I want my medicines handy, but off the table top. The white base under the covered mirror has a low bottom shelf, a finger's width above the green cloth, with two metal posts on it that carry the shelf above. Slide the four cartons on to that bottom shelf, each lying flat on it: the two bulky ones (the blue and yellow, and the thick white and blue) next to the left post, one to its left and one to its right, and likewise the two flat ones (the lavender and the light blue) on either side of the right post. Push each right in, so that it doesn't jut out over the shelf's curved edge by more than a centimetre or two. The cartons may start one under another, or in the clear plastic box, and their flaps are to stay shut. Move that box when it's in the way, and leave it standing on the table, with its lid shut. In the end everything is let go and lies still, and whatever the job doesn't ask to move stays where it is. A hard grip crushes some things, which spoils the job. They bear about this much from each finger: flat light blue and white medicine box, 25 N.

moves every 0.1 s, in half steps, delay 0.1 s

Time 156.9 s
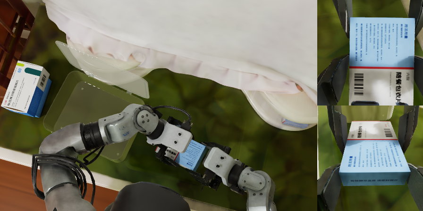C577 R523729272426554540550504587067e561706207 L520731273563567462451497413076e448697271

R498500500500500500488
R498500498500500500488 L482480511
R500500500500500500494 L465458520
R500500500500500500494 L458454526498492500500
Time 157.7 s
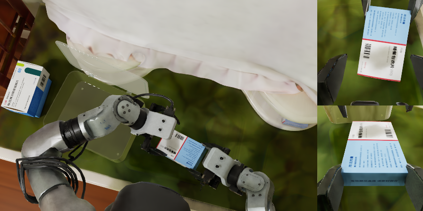C577 R523730272428554544554503584062e560706206 L510724281568569474467498406077e439692269

R544510543514564502494 L444490552495420497492
R549510546516572499494 L435488558497420492488e460520446
R551512548516574499504 L429484561500422490488e468526443
R553512548516574499500 L420482565506428489488
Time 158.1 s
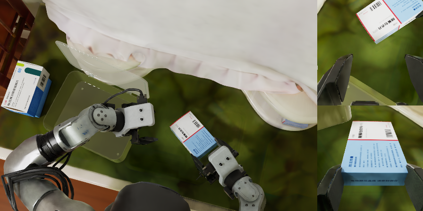C577 R530732280451548573583499556062e551711201 L499724291573568507514495401062e431693261

R553514546516574499500 L417482561506436489489
R550516542514574500500 L411486560507442491488
R545516539514572500500 L405486561508446490490
R528512524510546498500e457508511 L436490539505466493488e488506468
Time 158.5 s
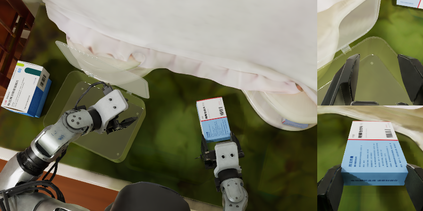C577 R540734288491539592599498511062e538715200 L484722301567564537551497414045e426696251

R508506509504518497500e492502503 L471492519503484495492e498506486
R494498503e516498499 L491498506e499504496
R503500518509522503500 L449506521500480498500
R501500518507522503500e484504515 L450508519500480500500e492500479
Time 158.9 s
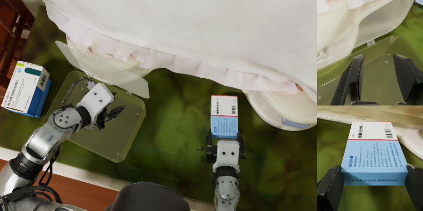C577 R545736290508537592600495493062e535716202 L478720306564561547560498420035e425697248

R496500513504512501500e495502509 L466506514500486500500e496500487
R493496505e516500501 L490504504e499500496
R487498504e518498499 L492508499e499500496
R501502518509522505500 L449508521500480498500
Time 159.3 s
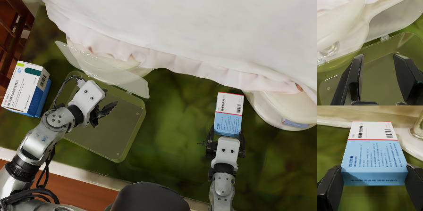C577 R547737291517536592599495484062e534716203 L473720308561560552565498424035e424697246

R501502518509522505500e485504519 L450508519500480498500e495502485
R500500512504514501500e500502512 L466504514500486500500e498502490
Re520500501 L492500503e500500498
R504502513506520501500 L447506519500480500500
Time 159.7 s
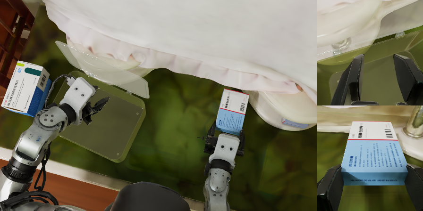C577 R548737293526533591596497473062e533717206 L468720311557559557571498430035e423697244

R504502513506520501500e493502517 L448508517500482500500e496500487
R502502510504512501500e502502512 L464506512500488500500e498502490
Re521500503 L490502504e500500498
R492498501e520498501 L496504499e500500498
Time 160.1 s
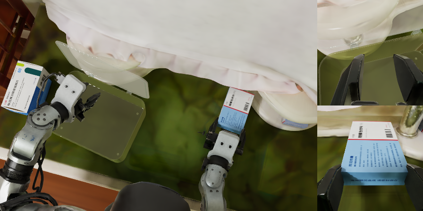C577 R549738294535531588593498464062e533717208 L462721313553558562576499436035e423697243

R506500513506518501500 L448508519500480500500
R505500515506518501500e492502524 L450506517500480500500e498502490
R511504514506522501500 L431508526502474500500
R513502504502514498500e502500514 L456506516502484500500e499502494
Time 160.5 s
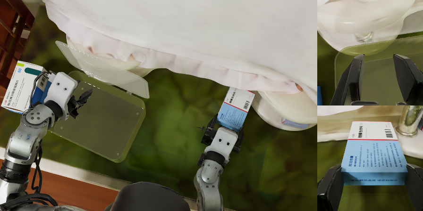C577 R550738296541530586590501457062e533717211 L455721316548558566582499442035e423697242

R505502503502508500500e512500510 L471506509500490500500e499500496
R509500507504512499500 L458508513500486500500
R501502508502510500500 L445512520500480498500
R501500506502506500500 L437512523500476498500
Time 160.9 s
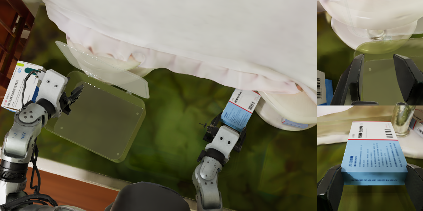C577 R551739297548528583586501450062e534717213 L448722318542557571587499450035e423697242

L462508513500486498500
R500496502 L480504503500492500500
R500496502 L494504499
R498496502 L498504498
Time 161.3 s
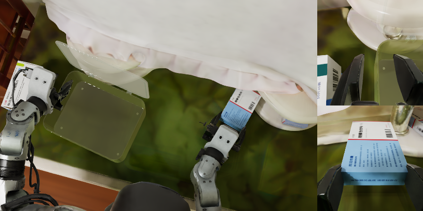C577 R552739297550528582585501448062e533717214 L442723321536557574590498457035e423698242

hold
hold
hold
hold
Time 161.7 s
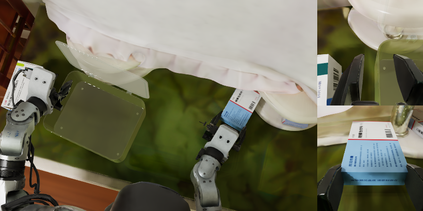C577 R552739297550528582585501448062e534717214 L442723321536557574591498458035e423698242

hold
R510502521 L500514498494500501500
R519504541500498500500 L500528498490502504500
R535508559 L498538498487500506500
R545514563 L496540499487500506500
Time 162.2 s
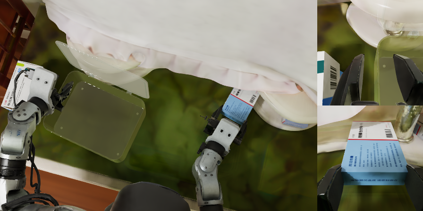C577 R553738303549526583586501449062e535716219 L442726321535559572590498457035e424698242

R546516557 L496534499489500506500
R541518548 L493534497489500506500
R533516537 L496518499495500505494
R530512533 L496508501498500502494
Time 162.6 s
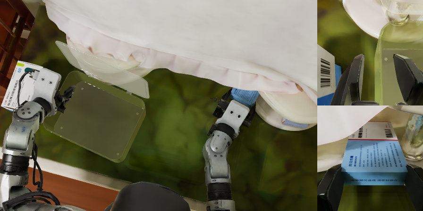C577 R559739314548527583586501450062e537713231 L442732320534565568591497458034e424698244

R527508530 L498502502498500502488
R525508528 L498502500498500500488
R517506515500500500520 L498502500498500500488
R511504504500502500520 L496500501498500500489
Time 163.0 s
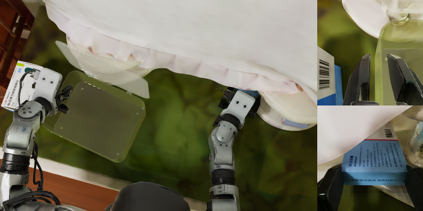C577 R563740320548528583586501449066e538710238 L442732320534565568590498457019e424698244

R504500501500500500512 L496500501498500500490
R502498502 L498500500500500500493
R494496489 L520500488500500500495
R486494476 L539500477
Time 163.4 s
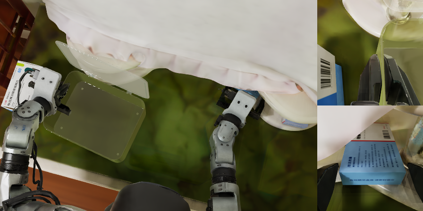C577 R564741319549528583586501449081e538709238 L442732320533566568590498457003e424698244

R477492463 L564498461
R471486462 L579498452
R462476444 L587498449
R455468427504496499500 L589498450500502498504
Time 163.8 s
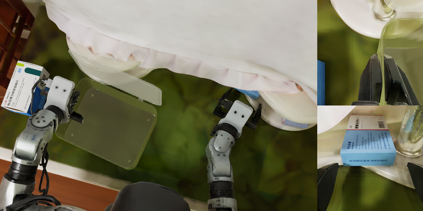C577 R561741312549529582586501448081e538714228 L451732314531566569591499459003e426702241

R475448425510482498500 L590498454
R501430433515470495500e523504399 L592498456500500498500
R534414435520456497500e553486395 L594498459e562550508
R551406432522448498500 L597500463498500498500
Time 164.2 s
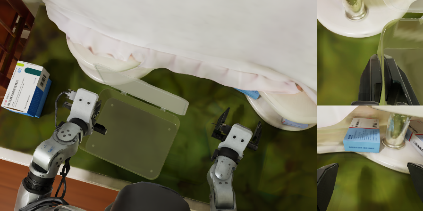C577 R559734297539524589591501460081e541715211 L465732308530565570592499461003e433710239

R569398429526444498500 L596500467
R569396429529442501500 L596500469498502500500
R574398433529448501500 L598500471500502500500
R578406432527454501500 L600498470500502500500e563516510
